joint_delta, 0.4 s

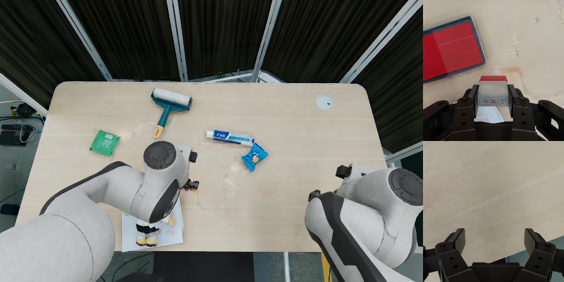R joints -18 -17 1 -160 0 143 -43, 355 -365 163, -1 0 -100, -33 -94 1, 68. L joints -21 3 -1 -150 -3 154 -53, 405 87 99, 0 -2 -100, -19 -98 2, 32. Camera 253 -22 905, 37 2 -93, 7 -100 1

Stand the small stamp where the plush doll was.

R500500500500500500500499 L454524465528536491445469
